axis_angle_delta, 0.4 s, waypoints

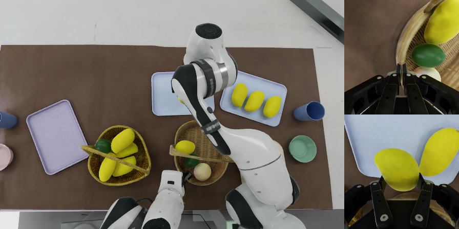R 666 -74 96, -21 11 -97, 10 -99 -13, 60. L 323 -60 75, 22 -24 -94, 63 -70 33, 6. Camera 454 -4 851, 16 -2 -99, 0 -100 2

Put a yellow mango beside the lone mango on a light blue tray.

right position: 0.0 0.0 -3.0; rotation: -0.46 0.88 0.16 0.6; gripper: 2.0
left position: -0.1 0.1 -0.1; rotation: 0.84 -0.19 -0.51 0.3; gripper: 0.0
